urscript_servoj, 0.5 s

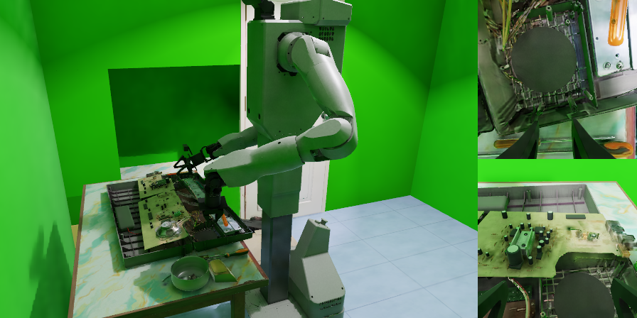R joints 28 -3 -2 103 -3 -7 0, 446 -262 116, 92 -4 -38, -4 -100 1, 89. L joints 18 60 -53 -99 -12 19 59, 423 283 109, -2 -24 -97, -99 13 -1, 29. Torso joints -46. Base. Camera 742 1428 791, -33 -88 -34, -94 35 0
servoj([0.4950, -0.0547, -0.0423, 1.7961, -0.0603, -0.1211, -0.0086]) # right
rq_move(2) # right
servoj([0.3174, 1.0407, -0.9209, -1.7252, -0.2100, 0.3282, 1.0287]) # left
rq_move(174) # left
set_torso([-0.046])
set_base([0.000, 0.000, 0.0000])

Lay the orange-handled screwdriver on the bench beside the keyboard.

servoj([0.2644, 1.0415, -0.9265, -1.8328, -0.1972, 0.3914, 0.9885]) # left
rq_move(169) # left
set_base([0.000, 0.000, -0.0002])
